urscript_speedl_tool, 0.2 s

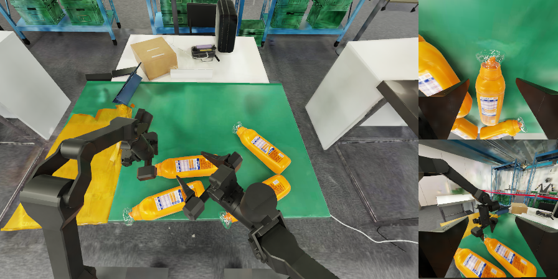R -27 432 212, -76 3 65, 65 0 76, 86. L -189 672 343, 18 98 3, -12 -1 99, 86. Camera 762, 3 82 57, 100 -3 0

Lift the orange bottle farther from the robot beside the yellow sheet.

speedl(in_tool([0.000, 0.000, 0.000, 0.00, 0.00, 0.00]), a=5) # right
rq_move(0) # right
speedl(in_tool([0.004, -0.009, 0.053, 0.00, 0.00, 0.00]), a=5) # left
rq_move(0) # left
